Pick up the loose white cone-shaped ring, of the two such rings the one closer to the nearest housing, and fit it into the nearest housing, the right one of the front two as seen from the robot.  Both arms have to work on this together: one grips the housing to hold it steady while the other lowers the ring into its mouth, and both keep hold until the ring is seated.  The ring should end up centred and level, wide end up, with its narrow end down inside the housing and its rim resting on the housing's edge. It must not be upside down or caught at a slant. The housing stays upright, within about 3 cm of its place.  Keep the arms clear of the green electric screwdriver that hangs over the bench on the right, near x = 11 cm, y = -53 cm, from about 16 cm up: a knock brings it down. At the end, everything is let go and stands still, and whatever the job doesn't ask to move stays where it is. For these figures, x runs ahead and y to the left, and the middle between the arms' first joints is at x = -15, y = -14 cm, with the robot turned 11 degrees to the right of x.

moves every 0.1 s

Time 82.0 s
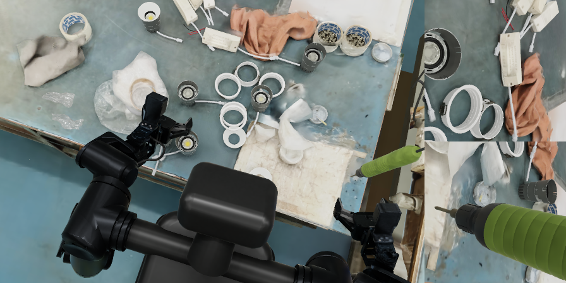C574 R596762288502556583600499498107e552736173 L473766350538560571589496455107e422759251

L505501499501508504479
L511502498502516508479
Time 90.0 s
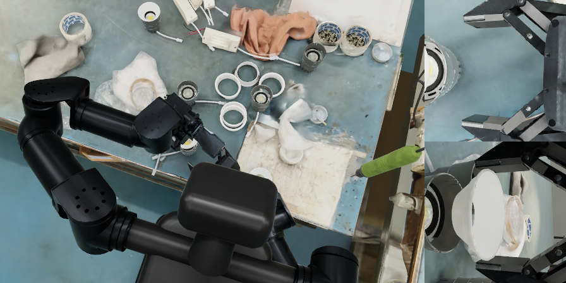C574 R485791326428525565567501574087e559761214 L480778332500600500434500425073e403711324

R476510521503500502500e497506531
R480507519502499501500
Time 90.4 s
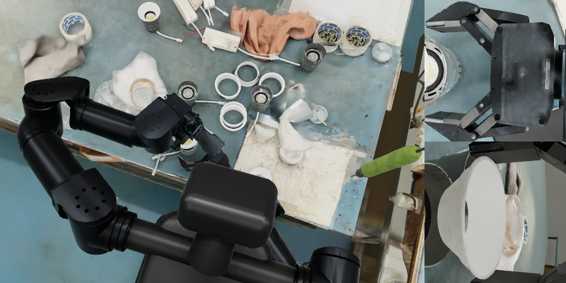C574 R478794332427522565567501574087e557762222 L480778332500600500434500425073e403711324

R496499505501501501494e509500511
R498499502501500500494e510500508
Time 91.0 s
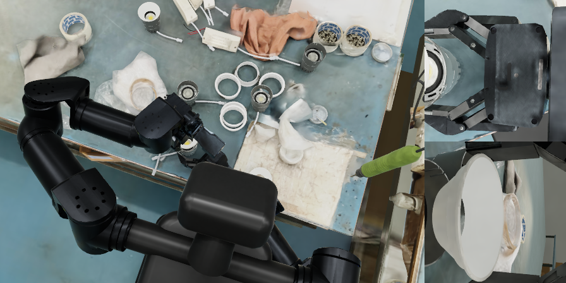C574 R477794333428521566567500574073e559763224 L480778332500600500434500425073e403711324

R500499501500500500488
R500499501500500500494
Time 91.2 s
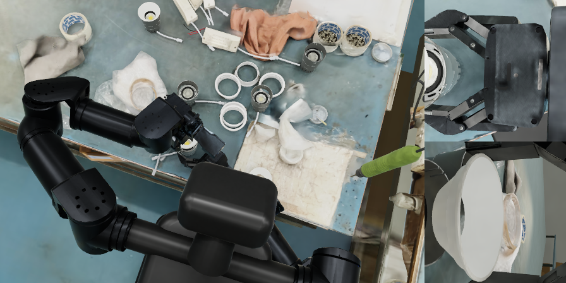C574 R477794333428521566567501574073e559763224 L480778332500600500434500425073e403711324

R500499501500500500494
R501500500500500500494
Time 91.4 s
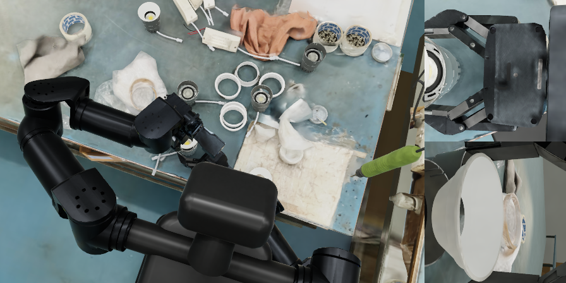C574 R477794333428521566567501574073e559763224 L480778332500600500434500425073e403711324

R501500500501500500504
R500500500
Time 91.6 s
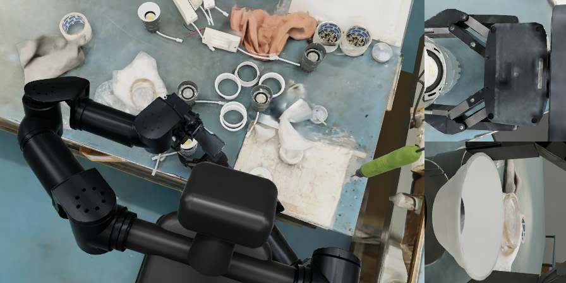C574 R477794333428521566567500574073e559763224 L480778332500600500434500425073e403711324

hold
hold
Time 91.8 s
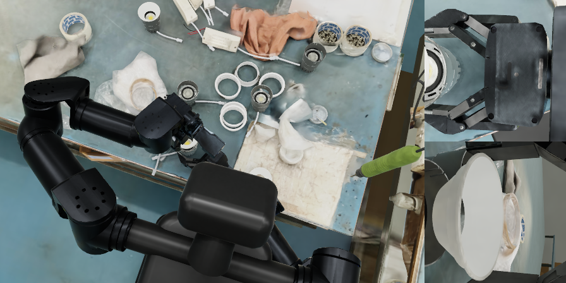C574 R477794333428521566567500574073e559763224 L480778332500600500434500425073e403711324

hold
L500507500
L499513499
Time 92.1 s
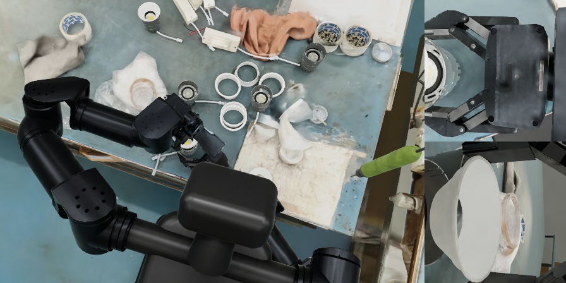C574 R477794333428521566567500574073e559763224 L480780333500600501434501424073e403712323

L498518498
L499519498
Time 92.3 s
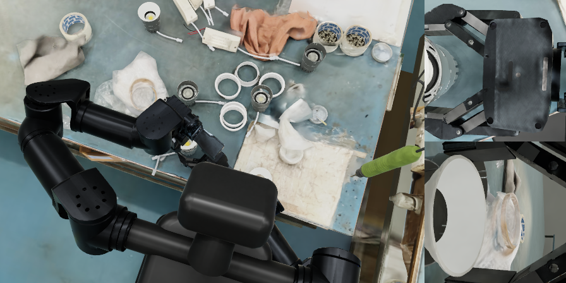C574 R477794333428521566567500574073e559763224 L480783332500600501435500424073e403713323

L499516498
L499512498
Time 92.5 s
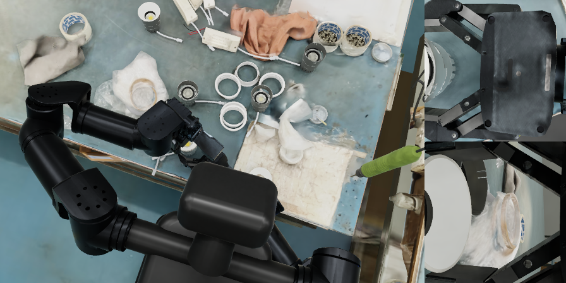C574 R477794333428521566567500574073e559763224 L480786332500600500435500424073e403714323

L500508499
L501506499
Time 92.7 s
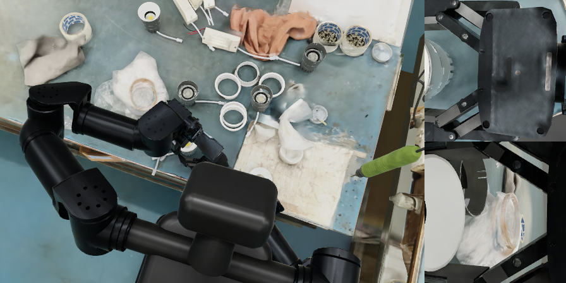C574 R477794333428521566567500574073e559763224 L480787332500600500434500425073e403714322

L500503500
L500502500
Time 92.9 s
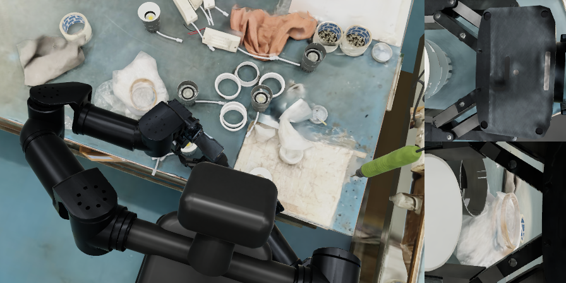C574 R477794333428521566567500574073e559763224 L480787332500600500434500425073e403715322

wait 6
L500500500
R500500500499500500515 L500500500500500500514
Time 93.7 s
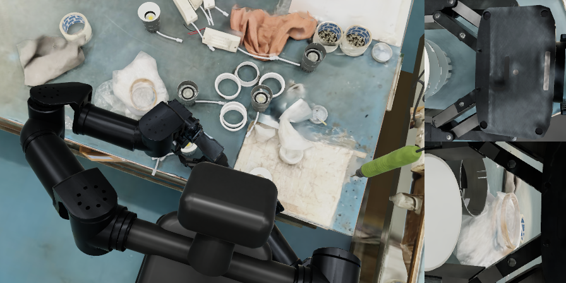C574 R477794333428521566567500574074e559763224 L480787332500600500434500425074e403715322

R500500500499500500515e507500504 L500500500500500500514
R500499500500500500512e507500504 L500500500500500500511
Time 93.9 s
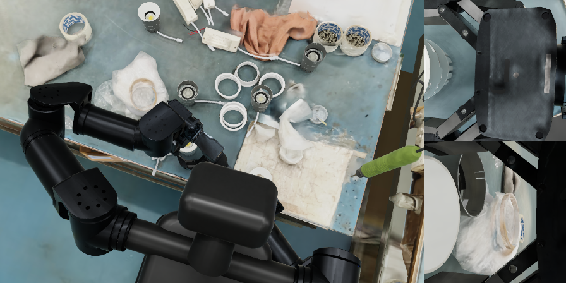C574 R477794333428521566567501574085e560762225 L480787332500600500435500424085e403715322

hold
hold
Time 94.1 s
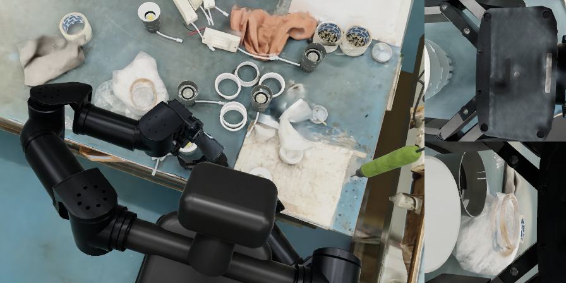C574 R477794333427521566567500574087e560762225 L480787332500600500435500424086e403715322

hold
hold
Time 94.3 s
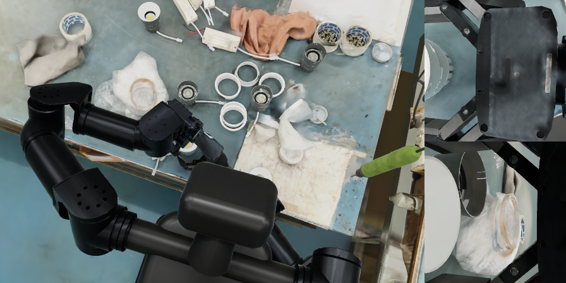C574 R477794333428521566567500574087e560762225 L480787332500600500435500424086e403715322

R507499495 L500491499
R512497489 L500482499
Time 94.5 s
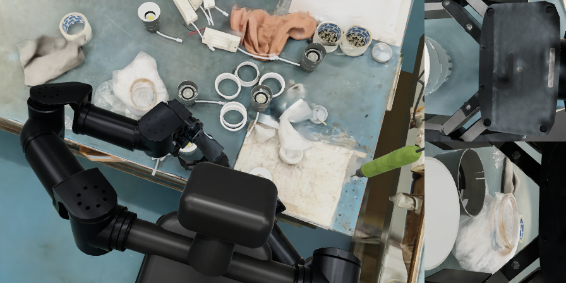C574 R478793332427521566567500574087e561762225 L480787331499600500434499425086e403715322

R521495481 L501469502
R526494477e528492478 L501462503
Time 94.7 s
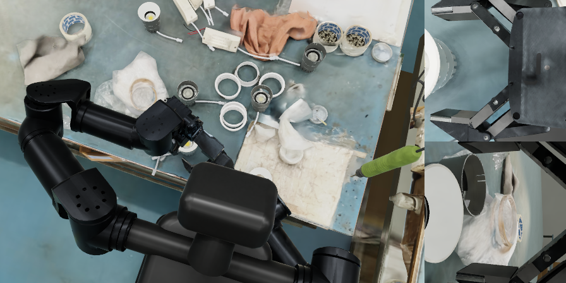C574 R483792328428521566567500574087e566761220 L479779331499600499434499425086e403712323

R525496478e526491480 L501464503
R521496481 L501469503
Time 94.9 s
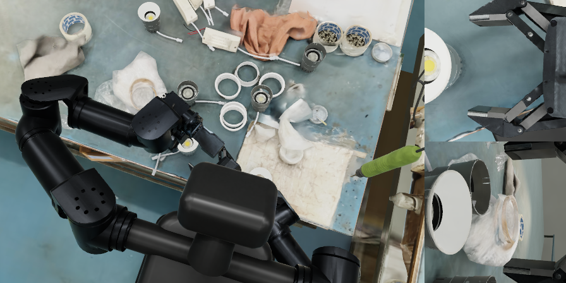C574 R488791324428521566567500574087e571759217 L480773331499600499434499425086e403709324

R511497489 L501482502
R504500495 L501492503
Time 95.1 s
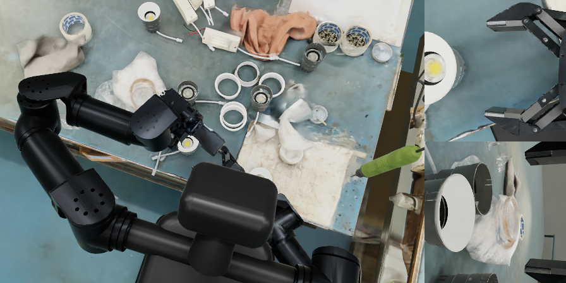C574 R489790322428521566567500574087e572758215 L480770332500600500434500425086e403708324

hold
hold
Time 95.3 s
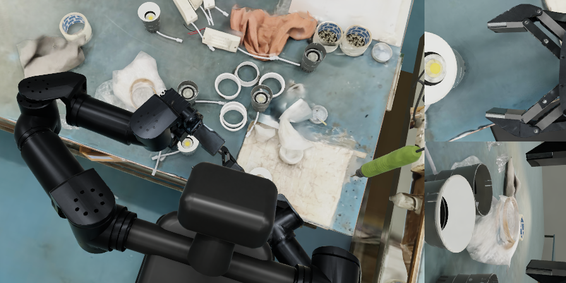C574 R489790322428521566567500574087e572758214 L480770332500600500434500425086e402708324

hold
hold
